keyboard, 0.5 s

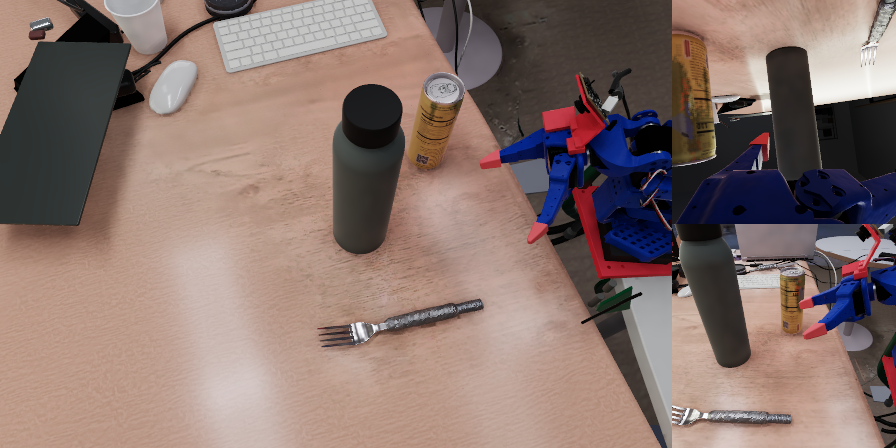R 180 470 302, -92 38 5, -10 -12 -99, 95. Camera 605, 0 89 45, 100 0 0

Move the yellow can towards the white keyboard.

> d9 f13 w59 i2 e17 l6 x24
